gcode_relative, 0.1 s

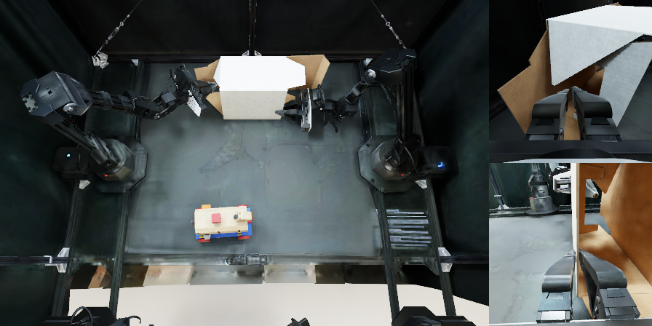R 177 -90 69, 0 100 4, 100 0 -1, 3. L 243 133 123, 56 -79 -25, -82 -58 -2, 0. Camera -315 26 1022, 30 0 -95, 0 -100 0

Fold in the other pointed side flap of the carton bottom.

T1 G91 G1 X0.0 Y0.0 Z0.0 A0.0 B0.0 C0.0 S0.0
T2 G91 G1 X-1.4 Y4.5 Z-2.4 A0.2 B0.1 C0.2 S0.0
